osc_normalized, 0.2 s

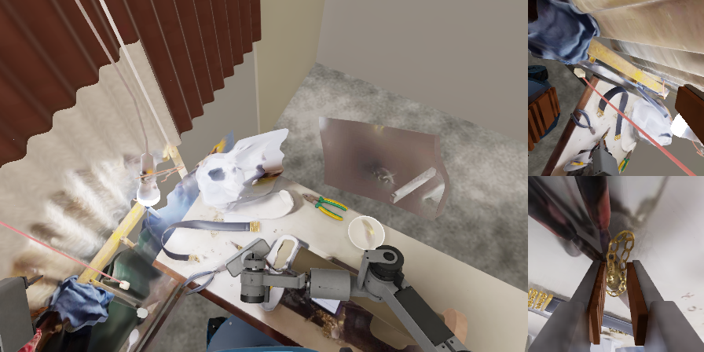R 384 50 27, 34 15 -93, -55 83 -7, 12. L 219 493 362, 55 -3 -84, 84 6 55, 68. Camera 70 -23 1198, 45 0 -89, -4 -100 -2

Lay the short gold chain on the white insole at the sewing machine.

[0.040, -0.003, 0.114, -0.032, -0.007, 0.094, 0.81, 0.000, 0.000, 0.000, 0.000, 0.000, 0.000, -1.00]
